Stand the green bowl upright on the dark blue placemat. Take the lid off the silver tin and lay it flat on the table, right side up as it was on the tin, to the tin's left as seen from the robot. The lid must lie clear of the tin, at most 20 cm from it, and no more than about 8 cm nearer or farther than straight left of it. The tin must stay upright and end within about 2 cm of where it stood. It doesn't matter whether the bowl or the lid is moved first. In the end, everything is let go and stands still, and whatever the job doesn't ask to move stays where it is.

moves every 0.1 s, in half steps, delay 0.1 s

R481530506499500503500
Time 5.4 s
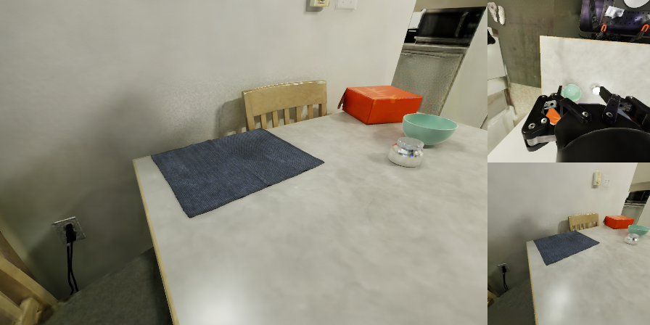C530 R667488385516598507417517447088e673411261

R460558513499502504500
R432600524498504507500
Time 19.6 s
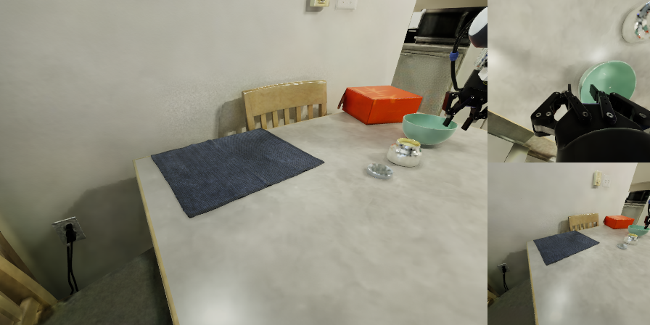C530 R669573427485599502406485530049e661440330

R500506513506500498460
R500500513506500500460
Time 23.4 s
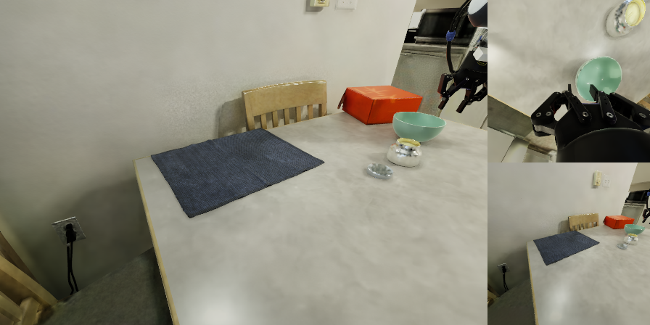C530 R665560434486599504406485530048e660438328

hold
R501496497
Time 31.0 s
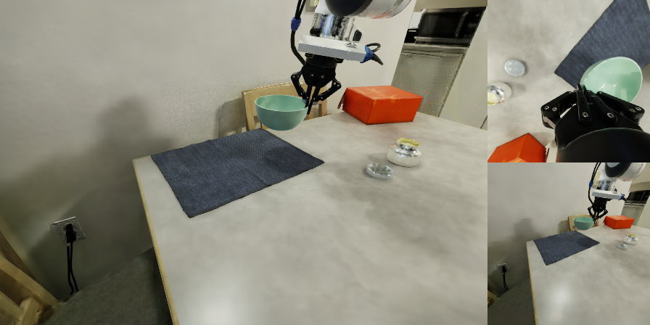C530 R538550407485599505406485529004e618447315

R394594502
R430616511
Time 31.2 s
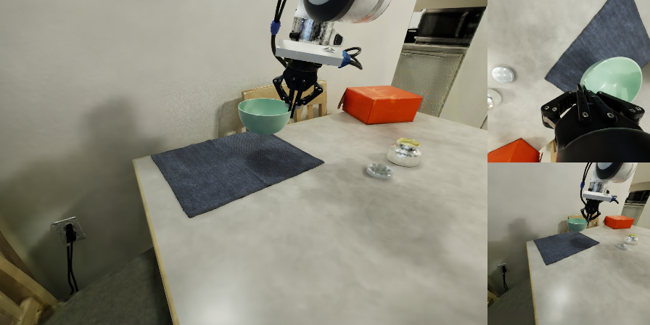C530 R528553405486599505406485529004e614453316

R464612518
R481600521
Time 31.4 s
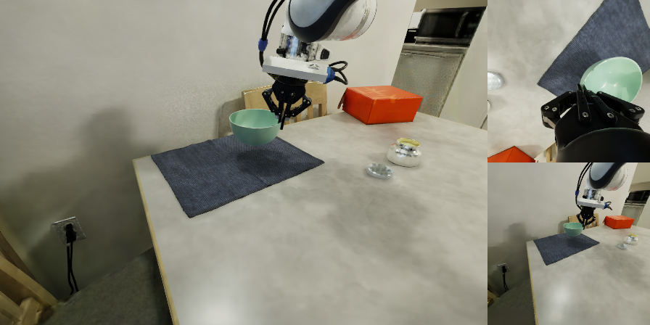C530 R523562404487599505405486529004e610461317

R485570519
R487548519
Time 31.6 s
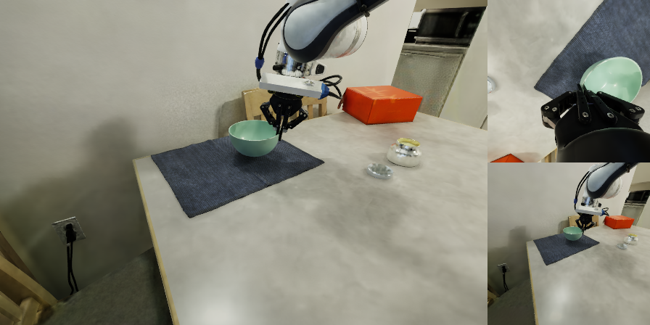C530 R523569404488599504405487529004e608466319

R488526516
R490512514
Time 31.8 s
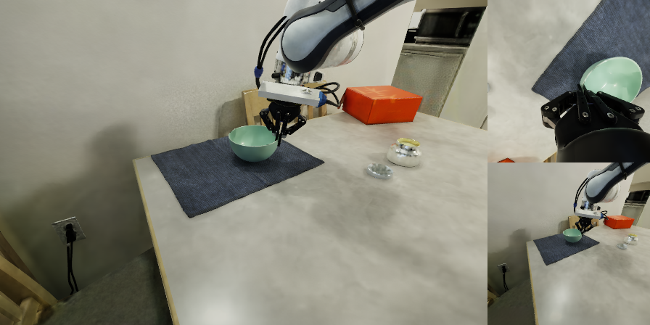C530 R522573405488599504405487529004e608469319

R491510511
R492510509
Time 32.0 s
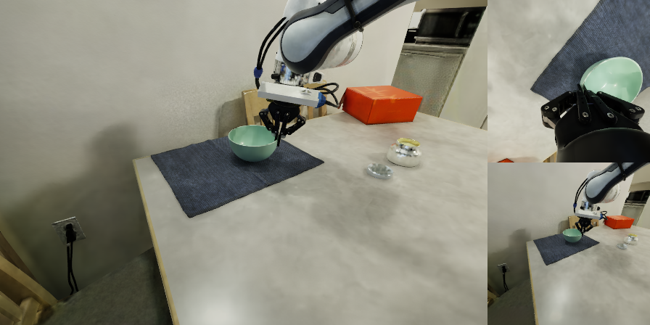C530 R522573405488599505405487529004e608470320

R492510509
R492510509
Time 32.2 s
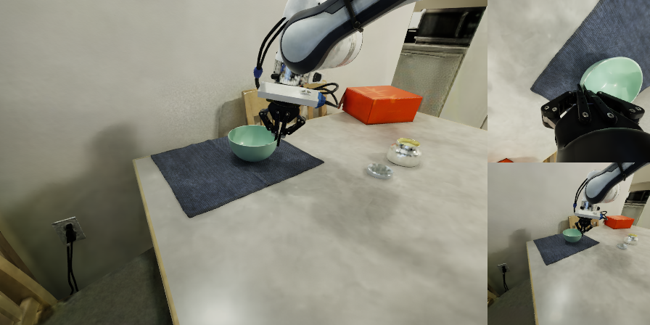C530 R522573405488599505405487529004e608470320

R494510508
R495508506
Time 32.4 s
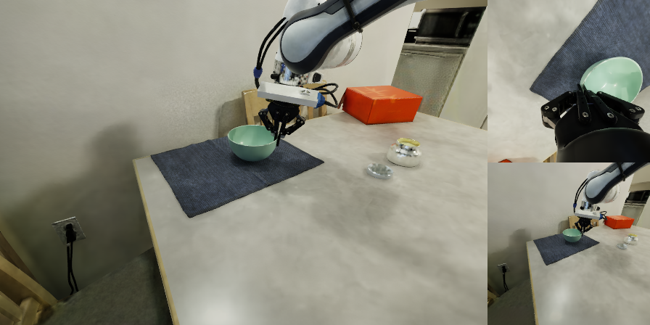C530 R522573406487599505405486530004e608470320

R497508503
R497508499
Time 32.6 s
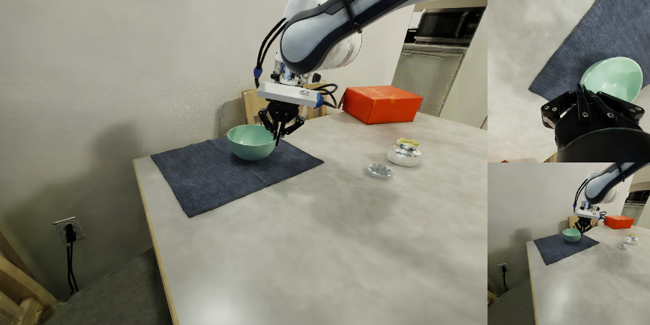C530 R521573407486599505406485530004e608471321

R499506498
R501506496
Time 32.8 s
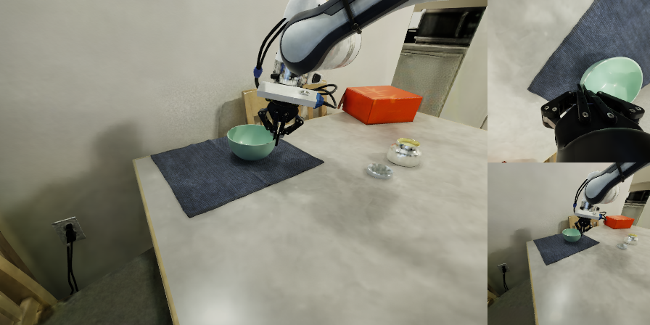C530 R521573407486599505406485530004e608471321

R501506496
R501506496
R501506496
R501504496
R501504496
R501504496
R501504496
R501504496
R501504496
R501504496
R501504496
R501502496
R501502497500500500540
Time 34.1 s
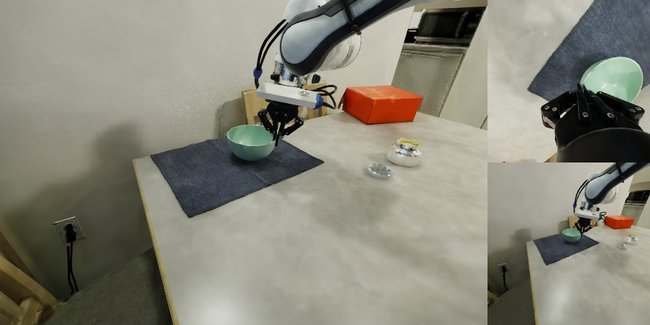C530 R521574407486599505406485530004e608472321

R501502497500500500540
R503486497500500500540
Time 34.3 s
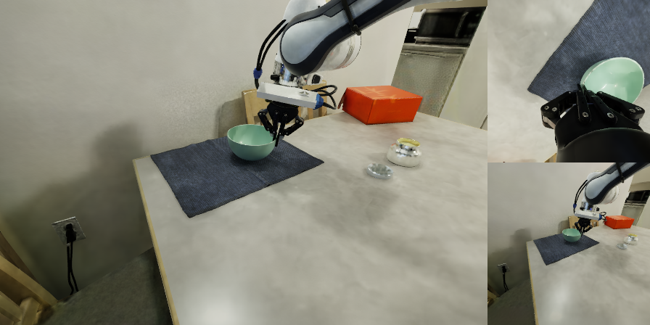C530 R521574407486599505406485530007e608472321

R506466498500500500540
R510424499500500500540
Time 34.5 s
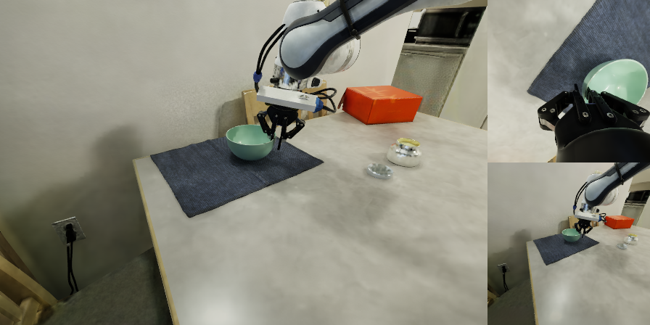C530 R521576406486599504406486530023e608472321

R515390500501500502540
R522358497500500500540
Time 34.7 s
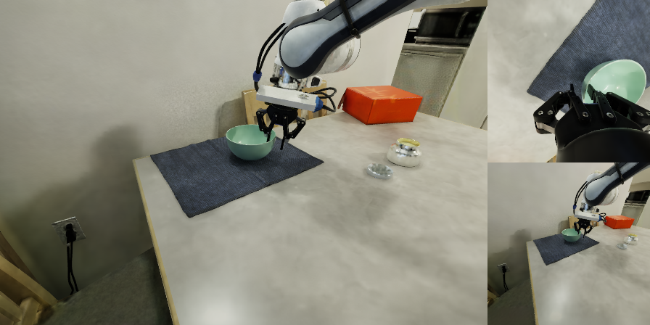C530 R520574406485599505406485530042e608471321

R532342490497500499540
R541350485497500497532
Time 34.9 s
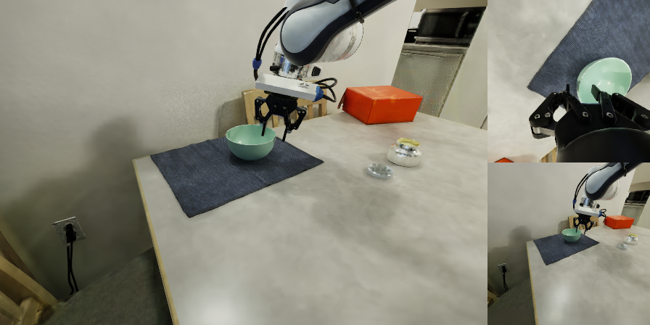C530 R519566407484598506406483530060e609467320

R545364484496500495523
R545404484496500493514
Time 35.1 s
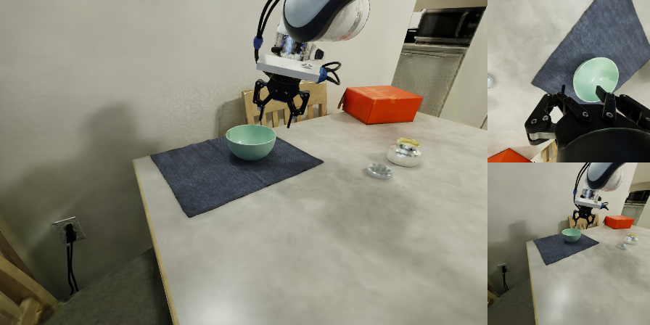C530 R520557407483598506406482530079e610462319

R540438487496500493500
R535462491498500494500
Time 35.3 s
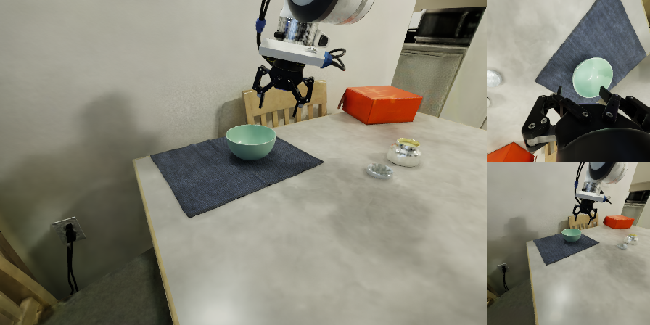C530 R521551406483598505406482530088e611458318

R532474494498500494500
R530474495
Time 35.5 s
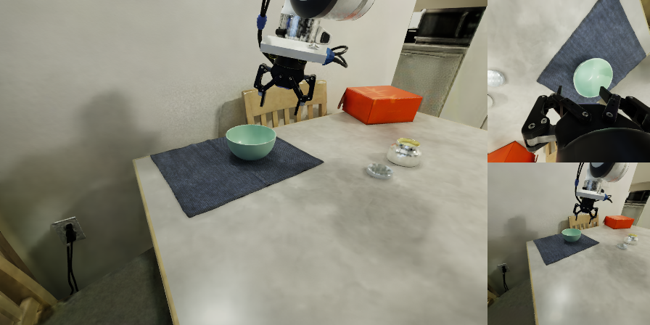C530 R522550405484599505406483530088e612457317

R527468498
R522468497
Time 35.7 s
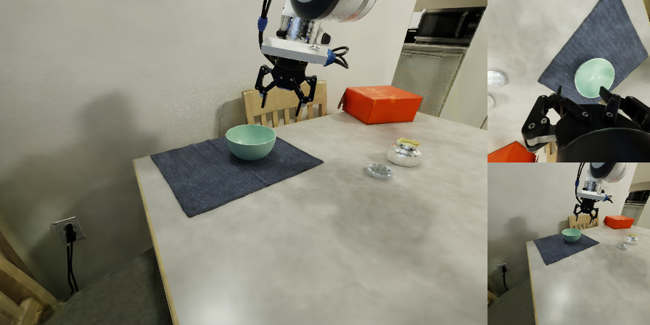C530 R523550406484599505406484531088e612457317

R517474495
R511484494
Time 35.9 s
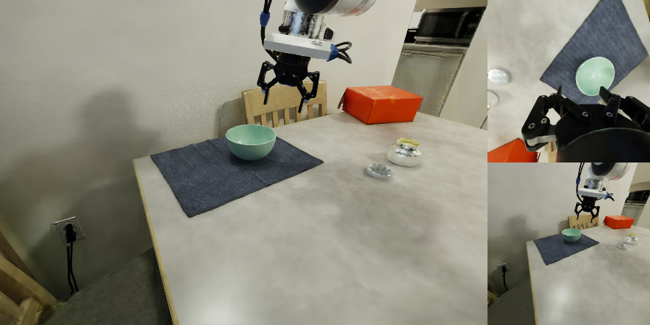C530 R524548406485599505406484531088e613455317

R505498496
R499506498
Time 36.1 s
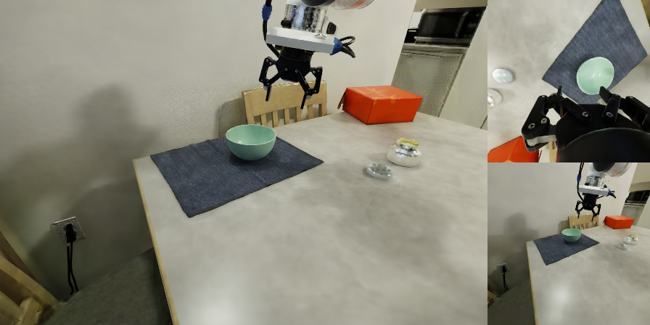C530 R525546405485599504406485531088e614453316

R496508501
R495506504
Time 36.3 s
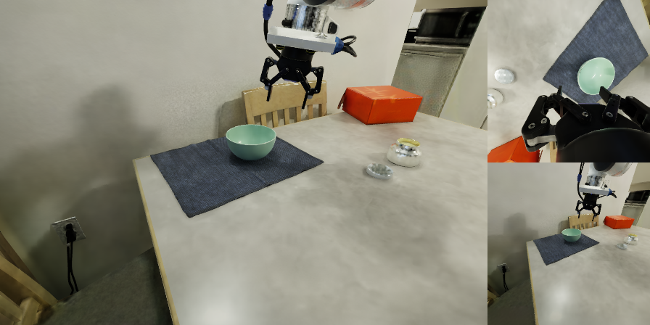C530 R526546405486599504406485531088e614453316

R493504504
R494502506
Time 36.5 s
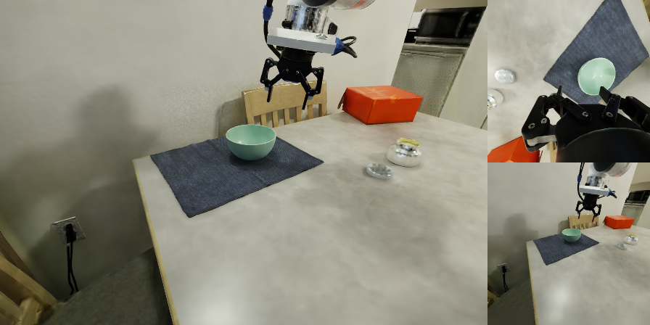C530 R526546404486599504406486531088e614453316

R494502506
R494502506
R494502506
R494502506
R494502506
R494502506
R495500506
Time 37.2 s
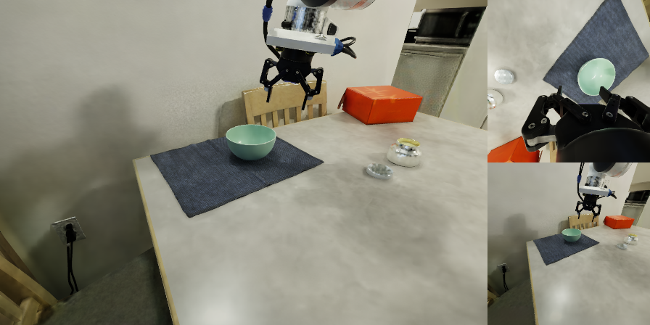C530 R525547404486599504406485531088e613453316

R497500505
hold
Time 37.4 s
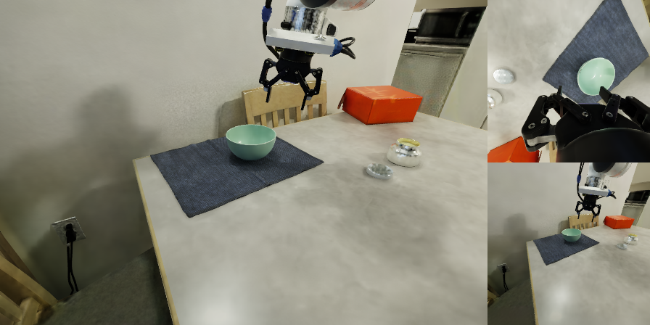C530 R525547405486599504406485531088e613454316

hold
hold
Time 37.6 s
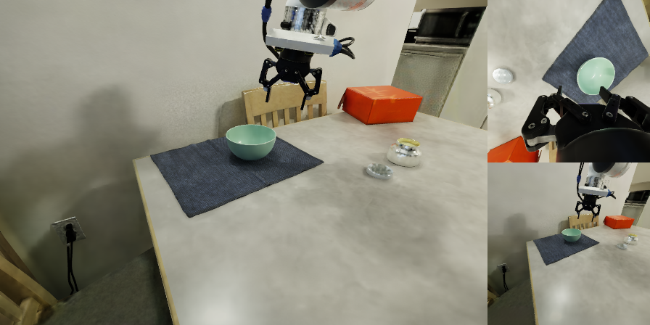C530 R525547405486599504406485530088e613454316

hold
hold
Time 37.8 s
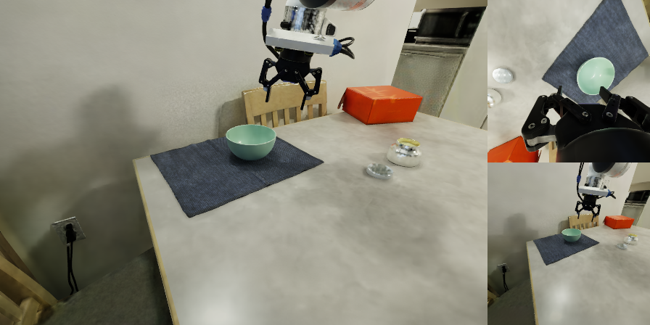C530 R525547405486599505406485530088e613454316

hold
hold
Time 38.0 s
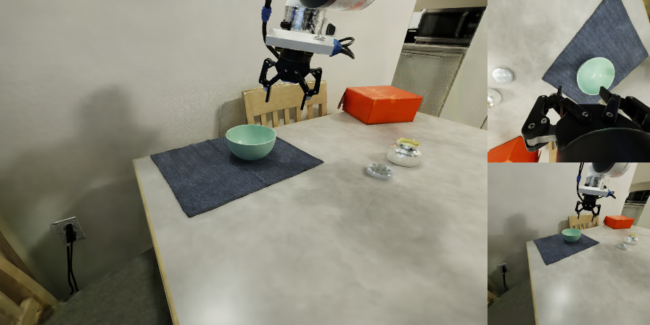C530 R525547405486599505406485530088e613454316

done
